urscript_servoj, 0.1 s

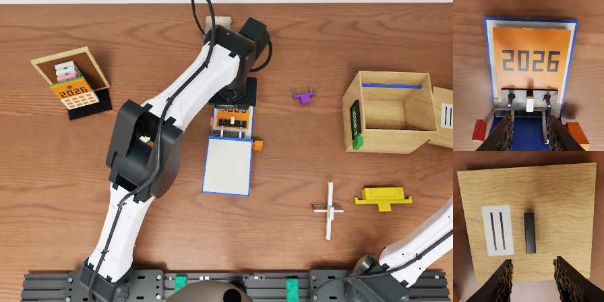R joints -43 131 110 -57 -8 -28, 379 -578 87, 25 -6 -97, -24 -97 0, 34. L joints -33 133 118 -71 0 -29, 397 5 89, 4 -3 -100, -6 -100 3, 26. Camera 3 20 883, 34 0 -94, 0 -100 0
servoj([-0.7472, 2.2803, 1.9283, -0.9961, -0.1460, -0.4966]) # right
rq_move(163) # right
servoj([-0.5836, 2.3251, 2.0538, -1.2355, 0.0032, -0.5006]) # left
rq_move(185) # left

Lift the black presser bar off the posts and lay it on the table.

rq_move(162) # right
servoj([-0.5936, 2.3339, 2.0045, -1.2262, 0.0002, -0.4843]) # left
rq_move(184) # left
